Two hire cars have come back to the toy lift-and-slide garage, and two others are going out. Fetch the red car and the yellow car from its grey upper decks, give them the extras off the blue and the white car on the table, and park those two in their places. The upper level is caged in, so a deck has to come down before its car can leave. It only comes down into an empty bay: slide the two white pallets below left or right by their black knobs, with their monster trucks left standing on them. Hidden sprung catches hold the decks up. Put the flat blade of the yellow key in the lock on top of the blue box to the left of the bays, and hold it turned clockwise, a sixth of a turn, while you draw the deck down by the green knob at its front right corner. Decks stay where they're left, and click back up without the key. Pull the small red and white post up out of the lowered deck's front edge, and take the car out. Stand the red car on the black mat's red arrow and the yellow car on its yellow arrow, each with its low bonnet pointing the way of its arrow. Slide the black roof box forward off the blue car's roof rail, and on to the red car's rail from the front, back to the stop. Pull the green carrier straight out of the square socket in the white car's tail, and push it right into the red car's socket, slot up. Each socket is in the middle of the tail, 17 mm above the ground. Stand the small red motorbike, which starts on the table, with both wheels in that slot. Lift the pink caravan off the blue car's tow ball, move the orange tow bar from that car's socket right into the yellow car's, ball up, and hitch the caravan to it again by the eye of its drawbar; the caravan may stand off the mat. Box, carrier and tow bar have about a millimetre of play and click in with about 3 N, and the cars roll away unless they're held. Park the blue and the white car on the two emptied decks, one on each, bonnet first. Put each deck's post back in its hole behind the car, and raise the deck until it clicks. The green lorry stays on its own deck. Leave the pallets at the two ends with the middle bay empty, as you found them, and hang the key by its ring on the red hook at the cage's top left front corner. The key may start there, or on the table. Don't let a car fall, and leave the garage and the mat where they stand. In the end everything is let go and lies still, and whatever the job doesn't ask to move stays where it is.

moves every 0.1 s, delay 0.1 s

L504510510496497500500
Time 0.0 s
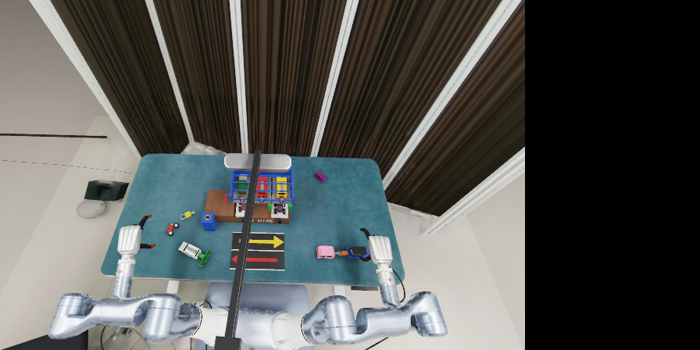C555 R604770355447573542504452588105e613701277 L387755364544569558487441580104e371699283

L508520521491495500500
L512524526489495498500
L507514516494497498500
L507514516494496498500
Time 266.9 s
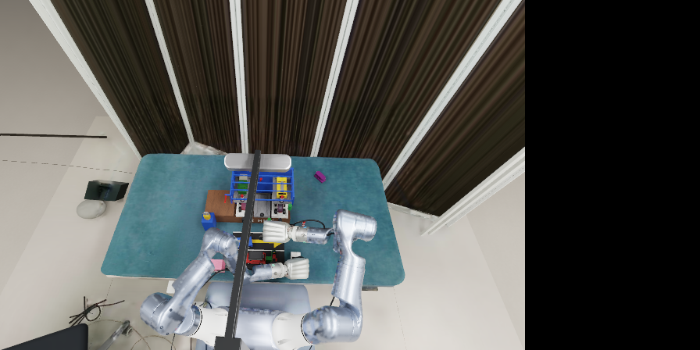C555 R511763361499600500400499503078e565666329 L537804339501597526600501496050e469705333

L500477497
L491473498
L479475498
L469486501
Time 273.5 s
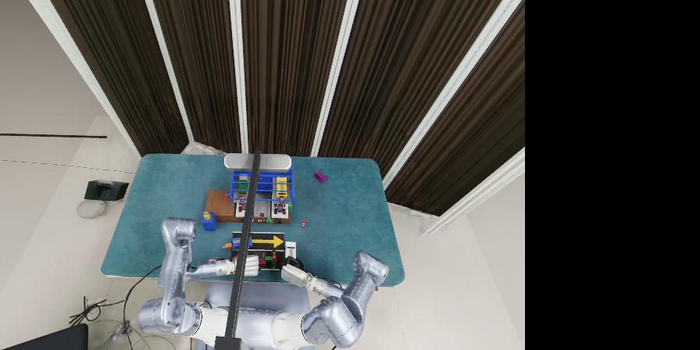C555 R530789346502572569400500503040e590718317 L485797340501597526600500496051e436702343

R478478524
R486486515
R484489515
R479488519500499500490
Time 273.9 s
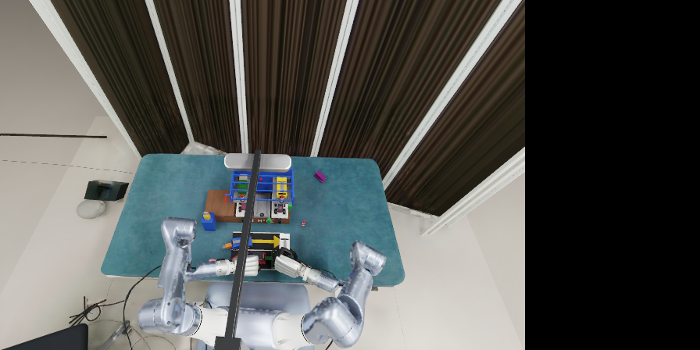C555 R523783353502572569400500502040e586712323 L485797340501597526600500496051e436702343

R474483523
R483489515
R482492515
R477492520499499499490
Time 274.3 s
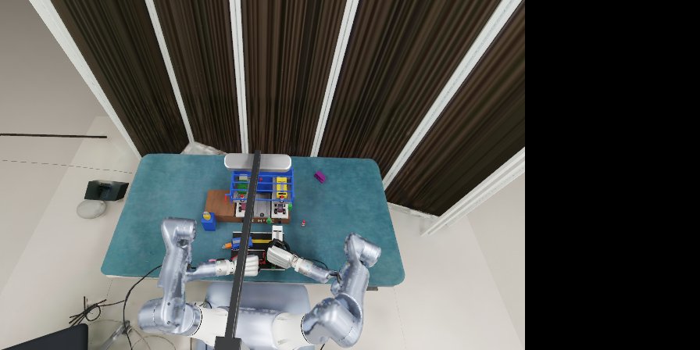C555 R515778361501572569400500501040e581707327 L485798340501597526600500496051e436702343

R471488523
R481492515
R482496516
R478499523
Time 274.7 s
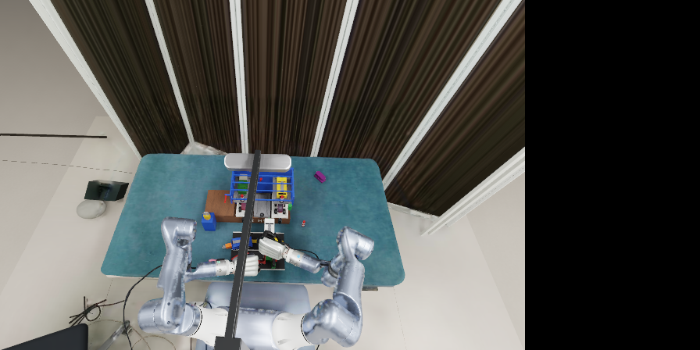C555 R507775369501573569400500500040e575703331 L485798340501597526600500496051e436702343

R473496527
R482498516
R492508517
R496520524
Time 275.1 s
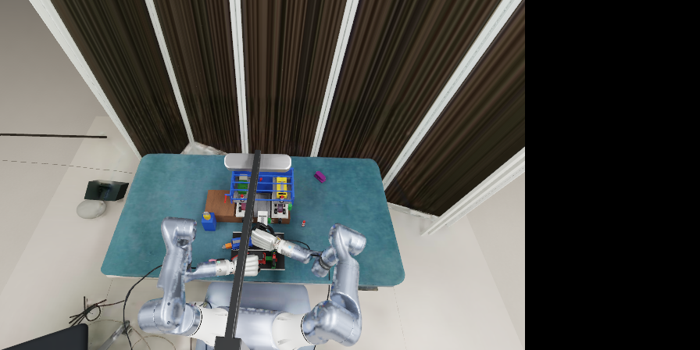C555 R500775377500573569400500501040e570703333 L485798340501597526600500496051e436702343

R497519525
R498512525
R499507529
R500503533
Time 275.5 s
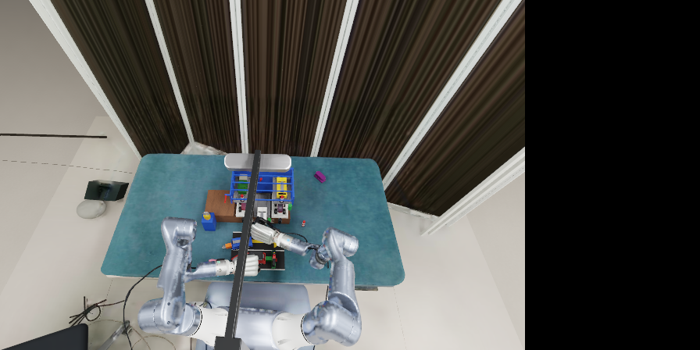C555 R499782387500573568400500501040e566709333 L485798340501597526600500496051e436702343

R499501531
R499500519
R499501515
R498502515
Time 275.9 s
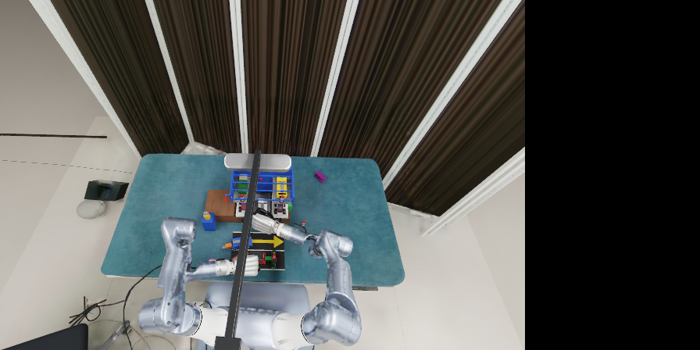C555 R500782398501573569400500501040e562712333 L485798340501597526600500496051e436702343

R499500517
R499500513
R499502510
R499502508
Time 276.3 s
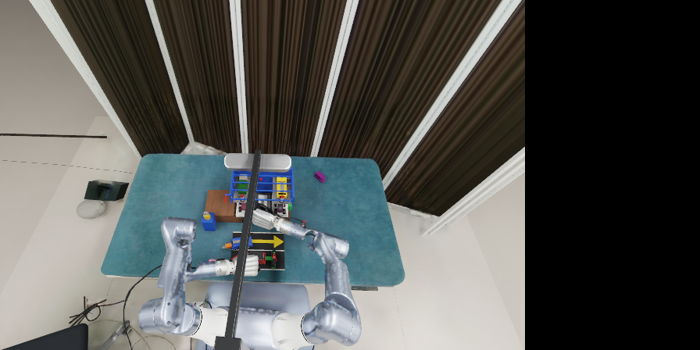C555 R500783403501573569400500501040e560715333 L485798340501597526600500496051e436702343

R499502508
R500503507
R501502505
R501504503
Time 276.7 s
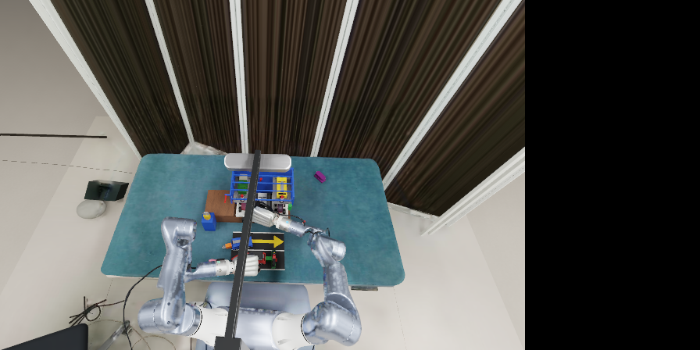C555 R499783406500572569400500500040e558718332 L485798340501597526600500496051e436702343

R500505503
R500504501
hold
hold
